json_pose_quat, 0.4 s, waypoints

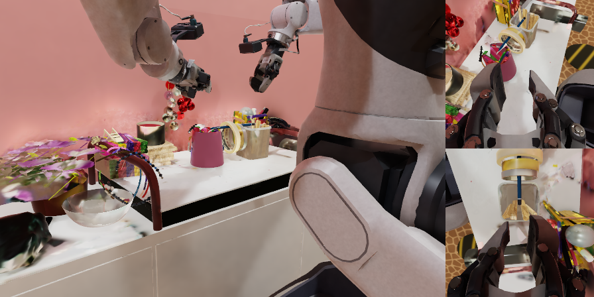R 456 -117 211, 5 43 -90, 100 -10 0, 22. L 361 161 228, 39 -84 -37, -91 -42 0, 30. Camera -312 627 279, 76 -60 -24, -61 -79 1
{"right": {"position": [0.456, -0.117, 0.211], "rotation": [0.146, -0.722, -0.656, -0.164], "gripper": 0.022}, "left": {"position": [0.361, 0.161, 0.228], "rotation": [0.302, 0.699, -0.444, 0.472], "gripper": 0.030}}

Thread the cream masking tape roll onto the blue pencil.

{"done": true}
